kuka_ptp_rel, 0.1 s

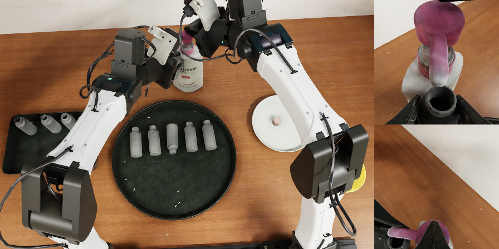R joints 18 118 113 -32 -29 -19, 517 1 277, 53 68 -51, 79 -62 0, 0. L joints -16 106 81 -12 22 12, 483 38 206, 60 -58 -55, -67 -74 6, 31. Camera 24 20 891, 37 0 -93, -5 -100 -2

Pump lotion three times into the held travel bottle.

R: PTP_REL {A1 0.01, A2 0.69, A3 -1.88, A4 0.36, A5 0.67, A6 0.00}
R: GRIP(0.2)
L: GRIP(0.0)
